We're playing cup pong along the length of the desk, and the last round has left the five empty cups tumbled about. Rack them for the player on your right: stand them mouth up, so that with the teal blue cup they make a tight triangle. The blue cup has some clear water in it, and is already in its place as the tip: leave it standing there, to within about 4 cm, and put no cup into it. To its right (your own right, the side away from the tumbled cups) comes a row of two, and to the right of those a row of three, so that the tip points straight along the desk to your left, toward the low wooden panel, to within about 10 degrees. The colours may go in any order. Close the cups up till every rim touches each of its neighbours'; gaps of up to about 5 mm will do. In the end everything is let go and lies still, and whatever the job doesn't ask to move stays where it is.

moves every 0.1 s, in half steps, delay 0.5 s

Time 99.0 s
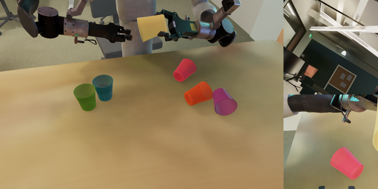C544 R488585416596520518516511402027e373539455 L511567397413469462484445582058e572595501

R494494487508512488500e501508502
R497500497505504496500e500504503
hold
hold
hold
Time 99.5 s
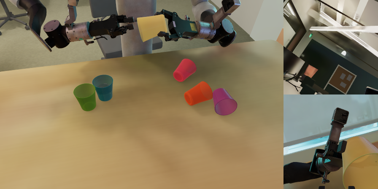C544 R490572408598481493498525403027e373543455 L511567397413469462484445582058e572595501

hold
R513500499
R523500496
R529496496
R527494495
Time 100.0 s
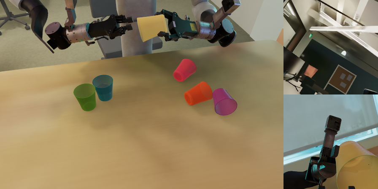C544 R489572406597478489496528404027e374544455 L511567397413469462484445582058e572595501

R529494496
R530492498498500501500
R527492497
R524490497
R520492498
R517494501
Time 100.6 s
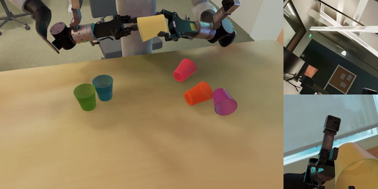C544 R494572405597478489495529404027e375546453 L511567397413469462484445582058e572595501

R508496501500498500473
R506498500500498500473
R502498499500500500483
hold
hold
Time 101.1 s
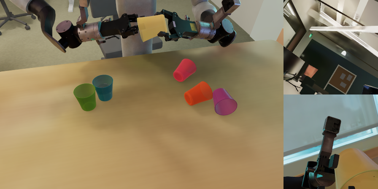C544 R500570405597479489495528404028e377548451 L511567397413469462484445582058e572595501

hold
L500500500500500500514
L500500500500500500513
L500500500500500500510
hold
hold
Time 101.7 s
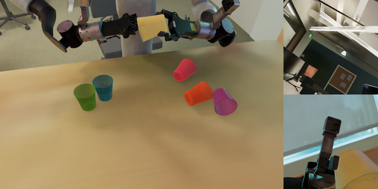C544 R501570405597479489495528404003e377548451 L511567397413469462484445582058e572595501

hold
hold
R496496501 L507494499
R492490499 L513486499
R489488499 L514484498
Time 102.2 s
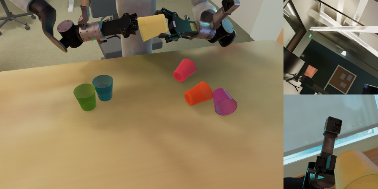C544 R501570405597479489496528404002e377548451 L511567397413469462484445582069e572595501

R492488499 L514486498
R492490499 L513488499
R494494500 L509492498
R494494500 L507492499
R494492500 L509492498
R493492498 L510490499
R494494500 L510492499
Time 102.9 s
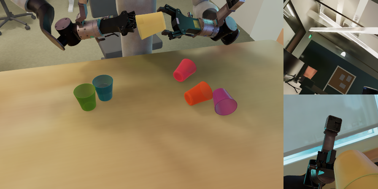C544 R499568405597479489496528404002e376546452 L514564397413468462484445582069e573594501

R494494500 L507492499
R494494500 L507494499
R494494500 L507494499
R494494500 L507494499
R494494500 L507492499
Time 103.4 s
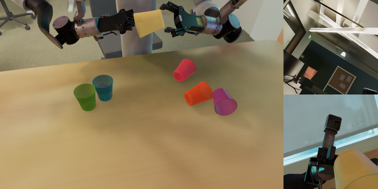C544 R498567405597479489496528404002e375545453 L515562396413468462484445582069e574594500

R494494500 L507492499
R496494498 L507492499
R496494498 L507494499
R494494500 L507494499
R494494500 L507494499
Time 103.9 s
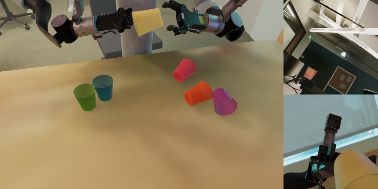C544 R497566406597479489496528404002e375544453 L517561396413468462484445582069e575593500

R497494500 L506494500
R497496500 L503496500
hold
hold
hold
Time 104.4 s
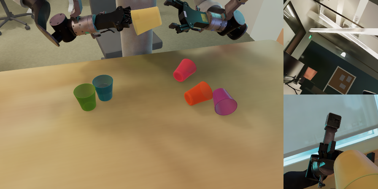C544 R496565406597479489496528404002e374543454 L518559396413468462484445582069e575593499

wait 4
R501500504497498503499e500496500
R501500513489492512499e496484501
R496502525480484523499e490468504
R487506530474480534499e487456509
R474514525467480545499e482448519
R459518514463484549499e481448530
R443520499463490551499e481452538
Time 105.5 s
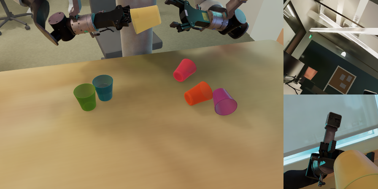C544 R496564406598481491496526404002e373541455 L519558396413468462484445582069e576593499

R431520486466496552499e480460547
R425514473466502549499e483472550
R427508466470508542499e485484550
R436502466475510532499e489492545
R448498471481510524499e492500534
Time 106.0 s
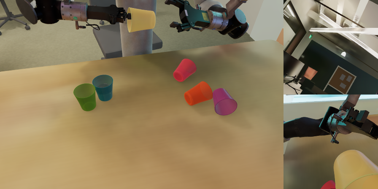C544 R489569413598518508508502400002e370531459 L519558396413469462484445582069e576593499

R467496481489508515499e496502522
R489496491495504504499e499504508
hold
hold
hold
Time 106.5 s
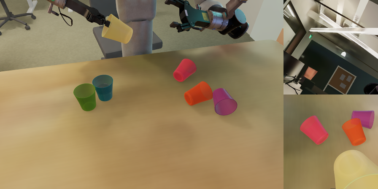C544 R471574407584554496508480402002e366526470 L519558396413469462484445582069e576593499

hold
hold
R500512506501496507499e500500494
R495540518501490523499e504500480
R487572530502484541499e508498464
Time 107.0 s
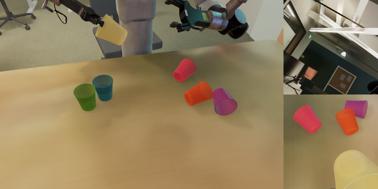C544 R469573405581558492506477403002e366526472 L519558396413469462484445582069e576593499

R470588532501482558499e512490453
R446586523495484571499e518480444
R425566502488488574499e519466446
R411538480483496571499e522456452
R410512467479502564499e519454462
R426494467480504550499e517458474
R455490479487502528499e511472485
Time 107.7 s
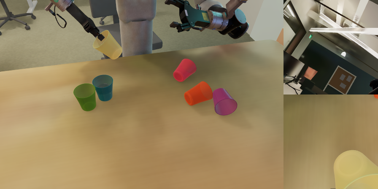C544 R462590410556583499523484404002e367524465 L519558396413468462484445582069e576593499

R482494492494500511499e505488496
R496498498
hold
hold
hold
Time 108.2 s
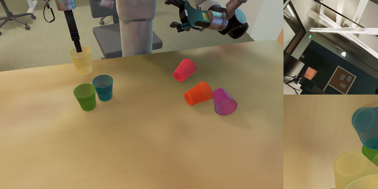C544 R442597405507599487531486406002e372516456 L519558396413468462484445582069e576593499

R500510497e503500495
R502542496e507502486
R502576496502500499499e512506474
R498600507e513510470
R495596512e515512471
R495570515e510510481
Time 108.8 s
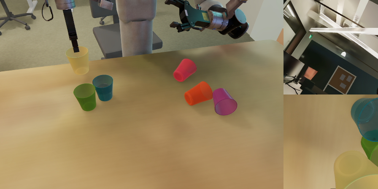C544 R440597404503599484532484407002e372515455 L519558396413468462484445582069e576593499

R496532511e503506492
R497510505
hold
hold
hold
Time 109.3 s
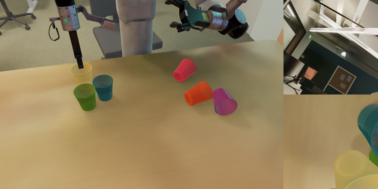C544 R440615403504599484532483407002e375516450 L519558396413468462484445582069e576593499

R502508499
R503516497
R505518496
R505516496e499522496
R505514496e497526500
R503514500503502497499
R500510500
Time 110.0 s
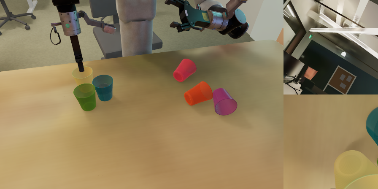C544 R440618404503599485532485406002e375517448 L519558396413468462484445582069e576593499

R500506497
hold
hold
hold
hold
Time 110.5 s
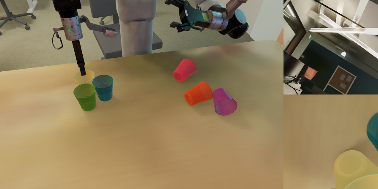C544 R441622403504599485532485406002e376521447 L519558396413468462484445582069e576593499

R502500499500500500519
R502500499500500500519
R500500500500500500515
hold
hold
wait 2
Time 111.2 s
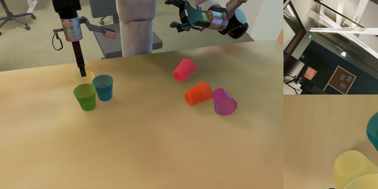C544 R441622403504599486532485406005e376521446 L519558396413468462484445582069e576593499

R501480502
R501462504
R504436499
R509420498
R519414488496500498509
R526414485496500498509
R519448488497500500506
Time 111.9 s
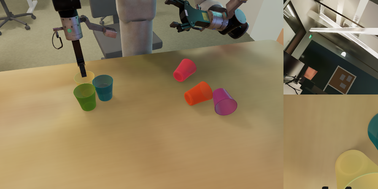C544 R441620404504599487532486406019e376520447 L519558396413468462484445582069e576593499

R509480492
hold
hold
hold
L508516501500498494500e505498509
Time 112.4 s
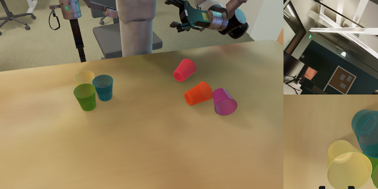C544 R444604404504599487531486406027e375517450 L519558396413468462484445582070e576593499

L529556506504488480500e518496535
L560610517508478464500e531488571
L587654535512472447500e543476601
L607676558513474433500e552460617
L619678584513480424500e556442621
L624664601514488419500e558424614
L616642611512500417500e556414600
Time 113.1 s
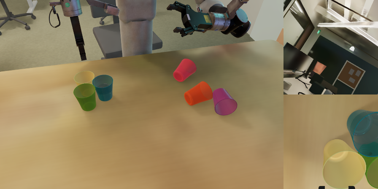C544 R445601403504599486532485406028e375516449 L523566396413478456474446580070e579591504

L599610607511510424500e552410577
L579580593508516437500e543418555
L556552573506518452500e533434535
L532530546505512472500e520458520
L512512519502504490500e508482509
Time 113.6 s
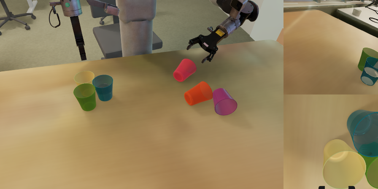C544 R445601403504599486532485406028e375516449 L551607414427536442432472568070e591579530

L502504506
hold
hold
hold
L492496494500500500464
